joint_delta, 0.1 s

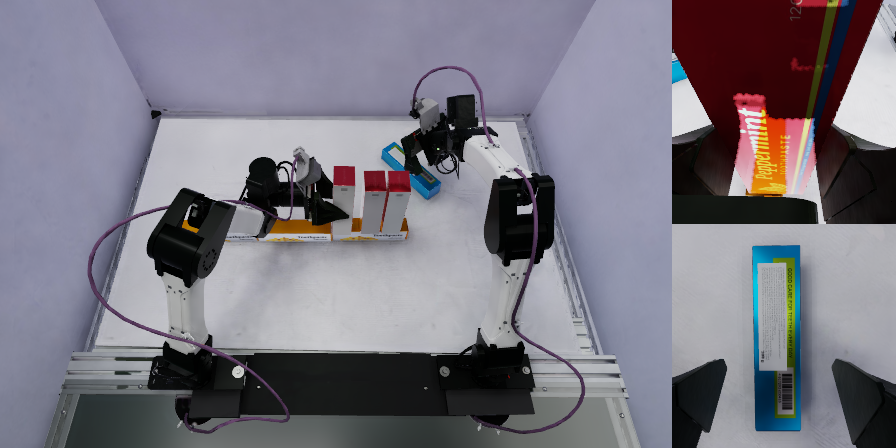R joints 4 124 98 -24 -24 -25, 535 -211 97, 56 45 -70, 62 -78 0, 91. L joints -22 115 55 62 68 -6, 350 -8 154, -1 -100 -2, -100 1 8, 52. Camera -160 6 960, 49 1 -87, 0 -100 -1

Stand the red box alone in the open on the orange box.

R500500500500500500499 L498509505546491508493
